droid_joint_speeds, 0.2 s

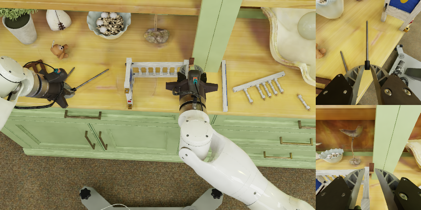R joints -64 -55 43 -112 64 24 -61, 592 -127 170, 94 -3 -34, -3 -100 -1, 23. L joints 26 -38 -19 -65 -29 32 -54, 571 268 53, 33 -37 -87, -81 -58 -7, 12. Camera 85 -26 1048, 40 0 -92, 0 -100 0

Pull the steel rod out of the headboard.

[0.00, 0.00, 0.00, 0.00, 0.00, 0.00, 0.00, 0.69, 0.16, -0.16, -0.09, 0.17, -0.19, 0.13, 0.14, 1.00]
